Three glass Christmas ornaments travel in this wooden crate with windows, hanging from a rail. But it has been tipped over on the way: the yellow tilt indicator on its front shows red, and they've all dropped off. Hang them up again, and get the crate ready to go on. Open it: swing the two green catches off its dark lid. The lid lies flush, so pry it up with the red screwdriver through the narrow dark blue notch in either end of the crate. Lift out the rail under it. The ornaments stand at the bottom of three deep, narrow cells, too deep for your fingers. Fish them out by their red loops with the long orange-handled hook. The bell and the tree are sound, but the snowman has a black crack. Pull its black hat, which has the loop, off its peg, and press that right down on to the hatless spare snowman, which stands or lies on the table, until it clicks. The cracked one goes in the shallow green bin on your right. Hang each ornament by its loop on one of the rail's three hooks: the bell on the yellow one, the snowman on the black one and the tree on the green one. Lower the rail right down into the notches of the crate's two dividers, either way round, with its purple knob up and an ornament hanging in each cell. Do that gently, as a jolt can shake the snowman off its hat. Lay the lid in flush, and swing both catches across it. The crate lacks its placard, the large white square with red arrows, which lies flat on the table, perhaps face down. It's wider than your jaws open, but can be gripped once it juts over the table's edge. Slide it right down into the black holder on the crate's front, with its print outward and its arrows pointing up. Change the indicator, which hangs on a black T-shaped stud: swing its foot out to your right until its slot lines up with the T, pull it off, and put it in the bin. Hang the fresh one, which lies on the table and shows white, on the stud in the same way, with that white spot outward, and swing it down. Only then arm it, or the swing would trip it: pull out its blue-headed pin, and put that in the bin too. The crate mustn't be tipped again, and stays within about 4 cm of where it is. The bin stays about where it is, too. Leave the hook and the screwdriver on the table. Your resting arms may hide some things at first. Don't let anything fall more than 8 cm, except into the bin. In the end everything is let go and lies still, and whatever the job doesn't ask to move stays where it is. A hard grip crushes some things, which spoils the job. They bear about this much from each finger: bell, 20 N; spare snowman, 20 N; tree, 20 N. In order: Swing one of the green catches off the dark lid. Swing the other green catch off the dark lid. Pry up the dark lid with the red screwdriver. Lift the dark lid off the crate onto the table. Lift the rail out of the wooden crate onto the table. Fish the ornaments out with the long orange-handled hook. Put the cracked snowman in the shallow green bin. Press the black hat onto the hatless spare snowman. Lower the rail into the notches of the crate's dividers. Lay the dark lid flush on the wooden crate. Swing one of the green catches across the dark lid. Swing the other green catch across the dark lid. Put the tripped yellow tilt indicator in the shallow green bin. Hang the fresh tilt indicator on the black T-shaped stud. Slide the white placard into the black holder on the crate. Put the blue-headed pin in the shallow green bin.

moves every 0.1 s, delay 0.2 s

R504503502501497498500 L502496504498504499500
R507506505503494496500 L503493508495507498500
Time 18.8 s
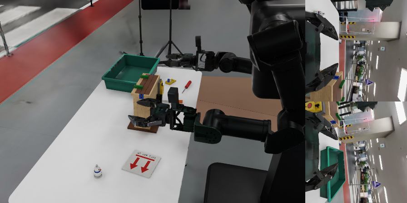C532 R507655604402505517517512598093e653640564 L472659497406503534534494594093e613644445

R516513513506488493493e521487552 L506483515490514496485e484495455
R522518516507482490493e525479568 L509478521486520494485e471493441
R529525521511478486487 L511470527483524496475
R532526524512476486490 L511469530483525495481
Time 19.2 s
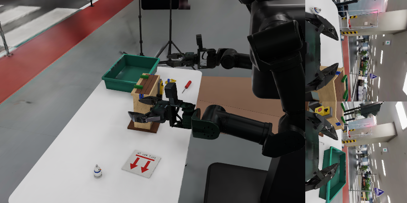C532 R512659607401512501501506600089e656636576 L474656502414515549550501587084e607643436

R533527527512476486487 L509470528483525495476
R533527528512477485490 L507470527484525496483
R532526527511476485487 L507475527483526495477
R532525527511476486491 L506477528483526495483
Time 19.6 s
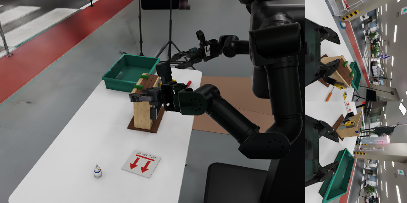C532 R526669614411534469465494594075e659626599 L481649514440538570579512561057e584638422

R530525529512477486488 L504479527483525496477
R530525527511476486491 L505484527483525495483
R529524526511475486487 L505489527482525495477
R529524527511476486491 L504492527482525495483
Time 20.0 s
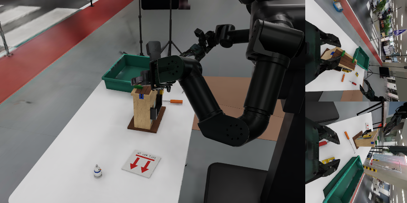C532 R540680623436556447432492573061e652616616 L486644526475561575597512523032e552625421

R525521524510479488489 L504495525483524495481
R521518522509481490493 L504497525484523495487
R513512515506487493493 L503499519488517497486
R505506511504492496500 L500499513491511499492
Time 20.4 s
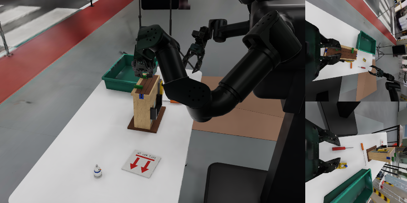C532 R553690633469574441410498544049e639612626 L491643537509580560598502483005e529607431

R502503505502496498500 L499500506495505499500
R499500503 L499499503
hold
hold
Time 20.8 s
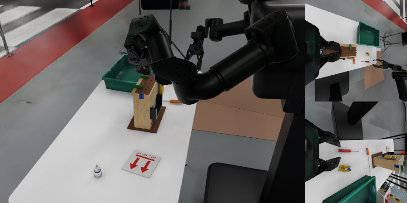C532 R554691635474577441408500540046e635612628 L491643539514583554597500476000e523600437

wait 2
L499503506
L498507512
L497514523
L496519529
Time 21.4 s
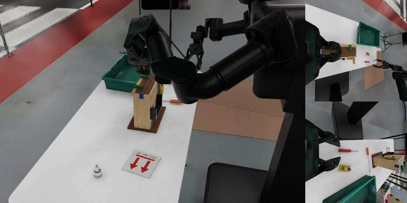C532 R554691635474577441408500540046e635611628 L491644541514583554597500476000e523601440

L500516522
L502517514
L501520512
L505517518
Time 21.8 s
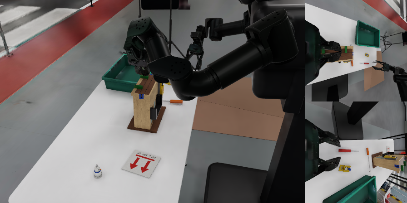C532 R554691635474577441408500540046e635611628 L489650550513583554597500476000e522603447

L507510522
L505504523
L502502522
L498500517
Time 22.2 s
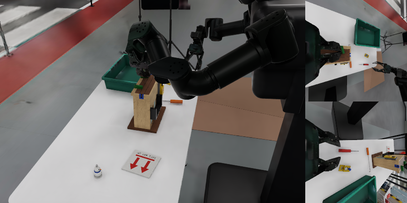C532 R554691635474577441408500540046e635611628 L491655557514583554597499476000e523605453

L500500500500500500500
L500500500
L498501497
hold
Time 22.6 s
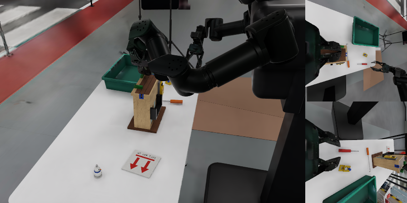C532 R554691635474577441408500540046e635611628 L492655560516583554597498475000e522605456

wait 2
L499493500500500500540
L499485500500500500540
L497476487498499502540
L495472473497498503540
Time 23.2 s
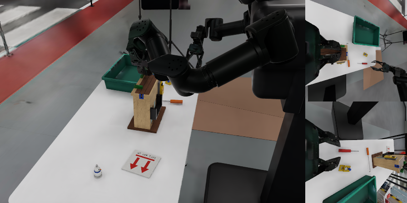C532 R554691635474577441408500540046e635611628 L493653560517583553597497474024e522603455

L497479470497499503540
L498488475497499502529
L500494480497500501515
L501496484498500501505
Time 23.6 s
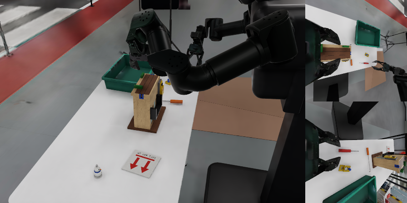C532 R554691635474577441408500540046e635611628 L491645549513586550597499477071e520599449

L501497486
L502498489498500501500
L501498491
L501497493
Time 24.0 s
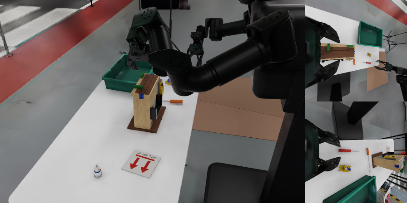C532 R554691635474577441408500540046e635611628 L491644544511587548597500477075e520598445

L500498492
L501497492499500500500
L501497493
L501498496
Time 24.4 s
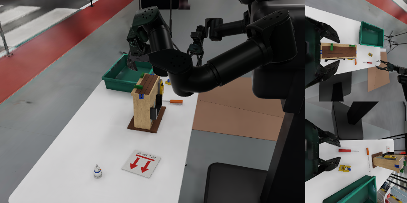C532 R554691635474577441408500540046e635611628 L491643540511588546597500477075e520597443

L501500498
hold
hold
hold
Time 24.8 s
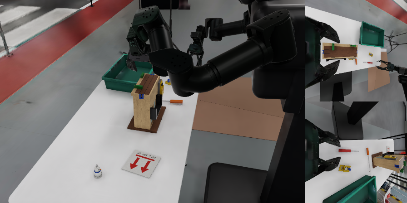C532 R554691635474577441408500540046e635611628 L491643540511588546597500477075e521597442

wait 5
L498503500501500500486
L496506500502500500486
L494509499503499499471
L493510498503499499477
L493511498503499499467
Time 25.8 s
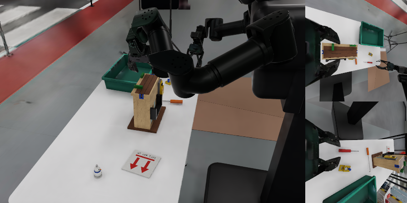C532 R554691635474577441408500540046e635611628 L490644540511587548597500476059e521598441

L493511498503499499476
L493511498503499499468
L493511498503499499477
L494516496503499499476
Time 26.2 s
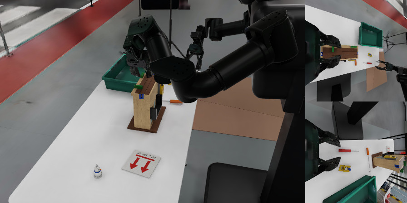C532 R554691635474577441408500540046e635611628 L488648540512585552597501476024e523601439

L495520493502499499486
L495517484500499498494
L494510477
L491504477
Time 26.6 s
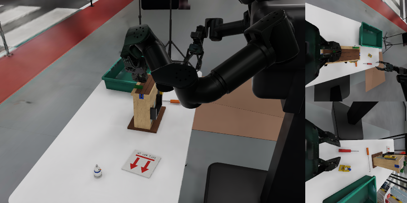C532 R554691635474577441408500540046e635611628 L486654537513583554597500476000e525604436

L489504478
L487505483
L487504488
L493497492
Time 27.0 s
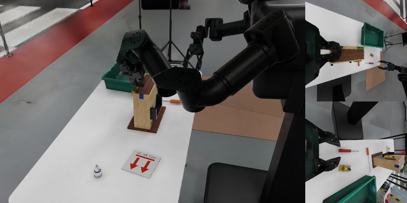C532 R554691635474577441408500540046e635611628 L484654530515582555597499475000e527603431

L496491492499497501500
L502485499498498502514
L509482508496500502514
L510485514495501502528
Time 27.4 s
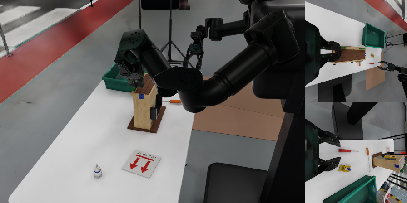C532 R554691635474577441408500540046e635611628 L484650528513584553597499478005e525601432

L509489516495501502522
L508491515494500502531
L508492514494500502522
L505494510497501502515
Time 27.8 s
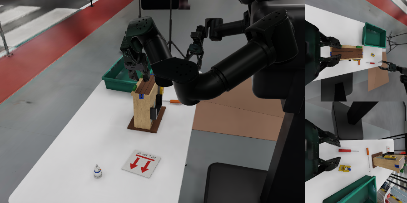C532 R554691635474577441408500540046e635611628 L487647532511588546597499478032e523598436

L504495508497501502522
L503496507496500501519
L504495510497501501513
L502496507498500501505
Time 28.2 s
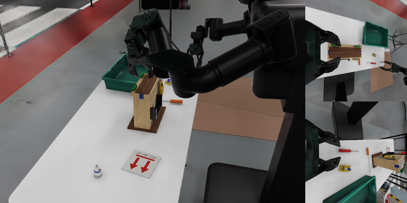C532 R554691635474577441408500540046e635611628 L490644536510591541597500476060e520595442

L502497505498499501514
L502497506497500501513
L503496507497500501510
L502497506498500501505
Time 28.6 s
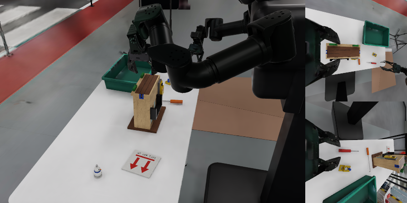C532 R554691635474577441408500540046e635611628 L491643538509592538597500477071e519593445

L500499503
hold
hold
hold
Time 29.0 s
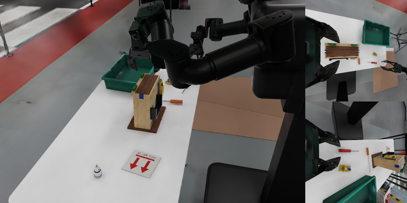C532 R554691635474577441408500540046e635612628 L491643539509593537597500476076e518592447

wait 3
R500505495
R499511491
R498518484499501500500
R498519482
R498517484
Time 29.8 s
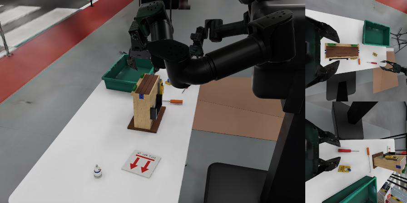C532 R553696632474577442409499541046e635613626 L491643540508593537597500476076e518592447

R499514487
R497511490
R497508492
R497507493
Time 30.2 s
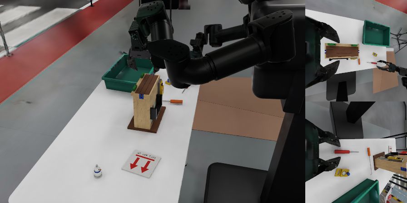C532 R553701628474577441409500540046e635616625 L491643540508593537597500476076e518592447

R498505495
R498505496
R497505496
R497506494
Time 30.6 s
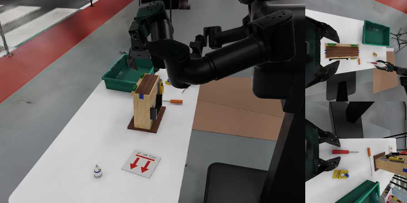C532 R552703626474577441409500540046e634617624 L491643540508593537597500477076e518592447

R497505495
R499503497
R499501499
hold
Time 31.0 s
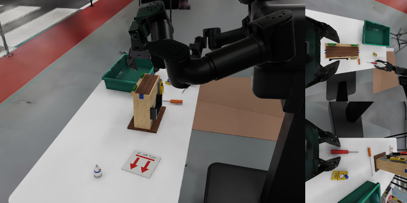C532 R552705624474577441409500540046e633618623 L491643540508593537597500477076e518592447

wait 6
R500500499500501500463
R500500499500501500463
R501500500500500500471
R501500501500500500489
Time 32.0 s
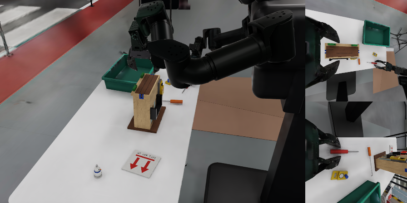C532 R551705624473576441409500541019e633618623 L491643540508593537597500477076e518592447

R501500501500500500491
R500500501500500499491
R500500501500500499491
hold
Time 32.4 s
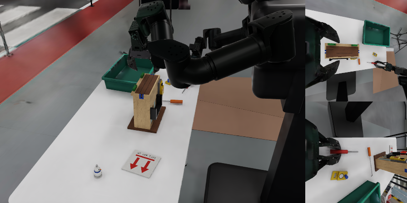C532 R551705624473576441409500541018e634618623 L491643540508593537597500477076e518592447

hold
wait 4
R501492500
R500483500
R495467498
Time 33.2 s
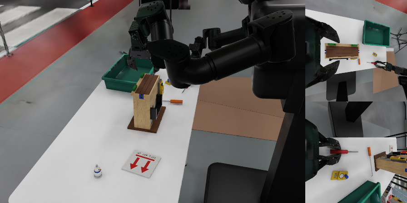C532 R551703624474576441409500541018e635616624 L491643540508593537597500477076e518592447

R490456495500498500490
R475457488501496501490
R463463483501495501490
R455464478500494501490
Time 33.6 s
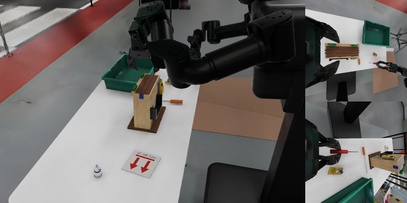C532 R546690622475577441408501540018e635613627 L491643540508593537597500477076e518592447

R451464479501494502490
R450464478500494502490
R450463478500494502490
R449462478500494502490
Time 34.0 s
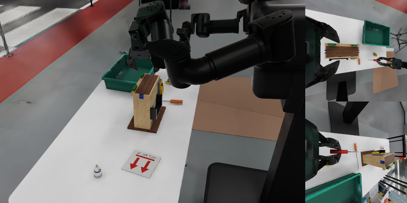C532 R527675612481577439405502532018e621613628 L491643540508593537597500477076e518592447

R450462478500494502490
R455468476500495502490
R461473474500496502490e464491497
R476484476e480491500
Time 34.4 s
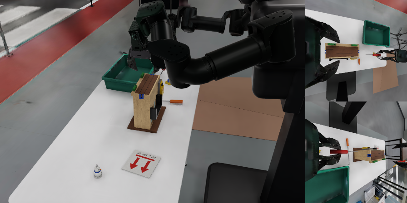C532 R510663603485577437403501524018e606614626 L491643540508593537597500477076e518592447

R488493481
R497498489
R499499495
hold
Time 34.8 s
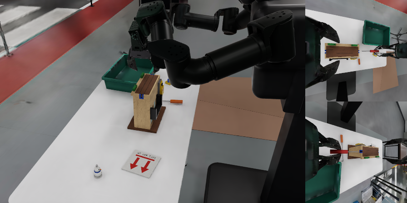C532 R505660597486577437403501523018e600612626 L491643540508593537597500477076e518592447

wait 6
R500500498
R501501495502500500490
R502501494
R503502493502500499490
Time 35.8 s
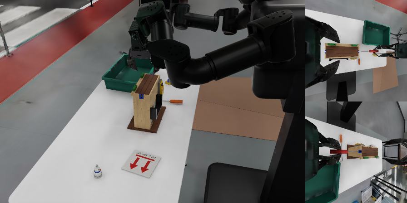C532 R505660596485577438403500523018e600612626 L491643540508593537597500477076e518592447

R501502494e501494504
R500502494e500494504
R500500497
R499500495
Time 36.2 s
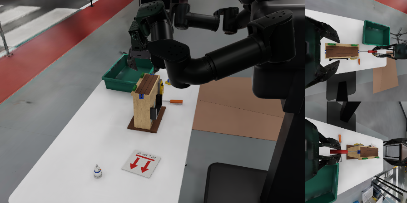C532 R505660593485578440403500524018e600612626 L491643540508593537597500477076e518592447

R499500497
hold
hold
hold
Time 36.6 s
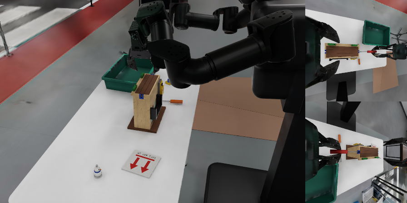C532 R505660592486578440403500524018e600611626 L491643540508593537597500477076e518592447

R500502499
R500504499
R500506500
R501507500
R500505495
R499503491
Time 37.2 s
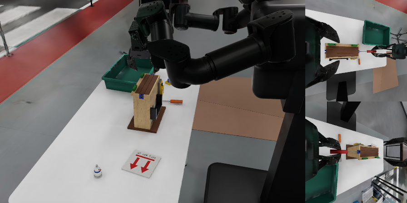C532 R505662592485578440403500524018e600612626 L491643540508593537597500477076e518592447

R499501487
R498499486
R498501490496500501490
R499504495492500502490e503502500
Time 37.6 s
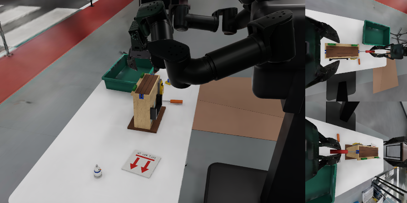C532 R504662587485578439403500523018e599613625 L491643540508593537597500477076e518592447

R501509500490500502490e505504499
R502511502491500502490
R501510501490501502490
R501510500489501501490
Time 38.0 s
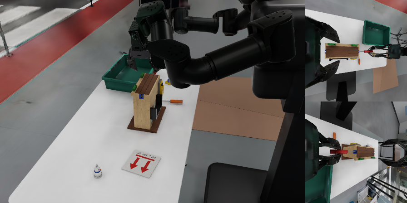C532 R503664586483570430403499523018e600614624 L491643540508593537597500477076e518592447

R501504500491501501490
R501497500494501501490
R501490500
R501488500
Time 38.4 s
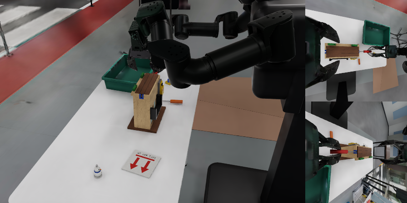C532 R503665586481560423403499524018e600617623 L491643540508593537597500477076e518592447

R501487501
R501487502
R500491502
R500496501
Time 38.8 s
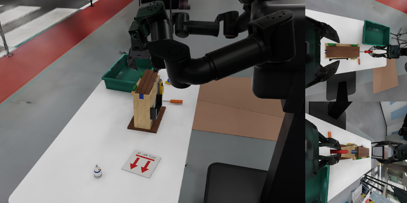C532 R504660586481560422403500524018e601616623 L491643540508593537597500477076e518592447

hold
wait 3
L501505501501500500500
L501510503502500499500
L502518505503500498500
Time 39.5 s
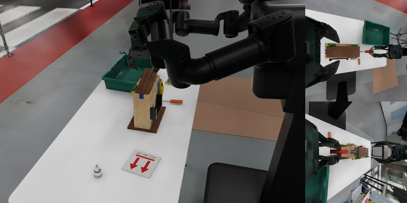C532 R503659586481560422403499524018e601616624 L491644540508592537597501477076e519594447

L502521506504499499500
L503521505504500499500
L503512503
L501510501
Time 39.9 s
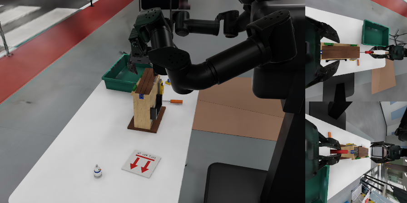C532 R503659586481560422403500524018e601616624 L492650542509590542597501476076e520598447

L500509503
L501510504
L501509504
L501508502
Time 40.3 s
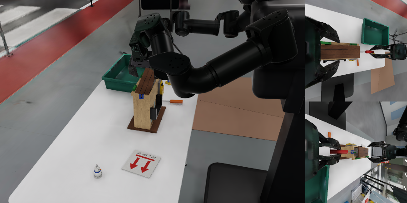C532 R503659586481560422403500524018e601616624 L492653543509590542597501477076e521601447

L502508502
L502508502
L502508503
L501506502
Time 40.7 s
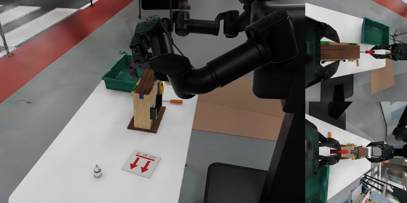C532 R504659586481560422403500524018e601616624 L492655544509590542597501477076e522602448

L501504501
L500502500
hold
hold
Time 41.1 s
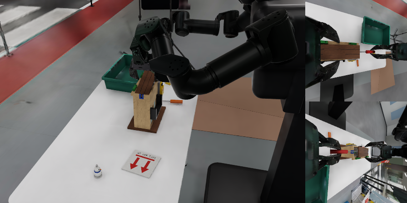C532 R504659586481560422403500524018e601616624 L492657545510590542597501477076e522603448

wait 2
L501501500500500499477
L500501500500500499477
L501501500500500499481
L501500500500500500491
L501500500500500500491
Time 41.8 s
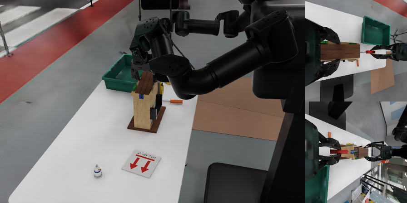C532 R504659586481560422403500524018e601616624 L492657545510590542597500477063e522602449

L501500500500500500491
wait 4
R501499504 L500494500497500501490
R502499509 L500488500493500502490
R504501518 L497478499489499503490
R505502524 L494472499486499503490
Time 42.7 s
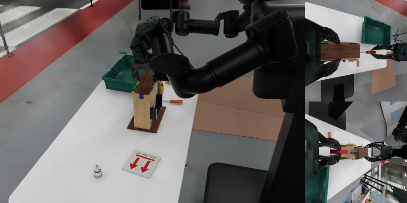C532 R504659588481560422403499523018e602615624 L492655544508593536597500478063e520597452

R514510529502502499490 L475476489492497503490
R522517531503503498490 L455484477498493503490
R533528530505504497490 L447496466499490501490
R538535528506505497490 L447500468500491500490
